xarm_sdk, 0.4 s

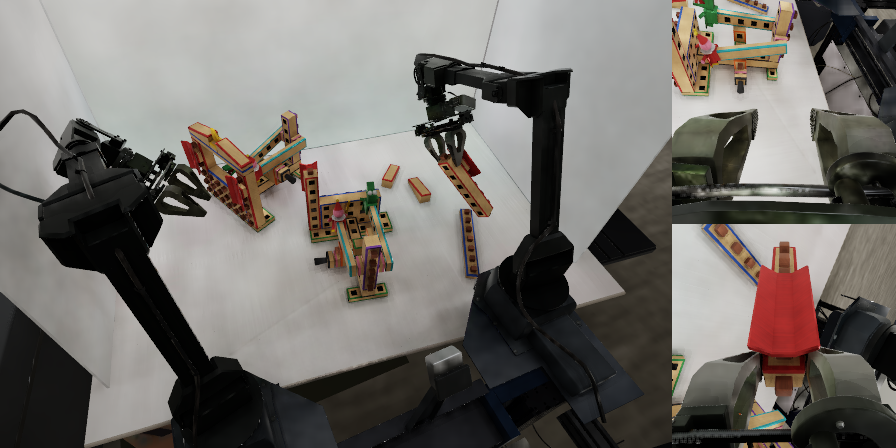R 333 -323 219, -66 -3 -75, -72 -27 64, 31. L 327 235 312, -38 -69 -62, -92 30 24, 44. Camera -220 190 828, 60 -24 -76, -38 -92 -1
right.set_servo_cartesian([333.1, -323.3, 219.1, 139.4, 9.0, -77.1])
right.set_gripper_position(391)
left.set_servo_cartesian([326.5, 234.5, 312.4, 159.1, -48.6, -92.1])
left.set_gripper_position(547)

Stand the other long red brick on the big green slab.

right.set_servo_cartesian([385.5, -245.8, 248.0, 166.7, 29.3, -32.8])
right.set_gripper_position(0)
left.set_servo_cartesian([326.5, 234.5, 312.3, 159.0, -48.6, -92.0])
left.set_gripper_position(554)
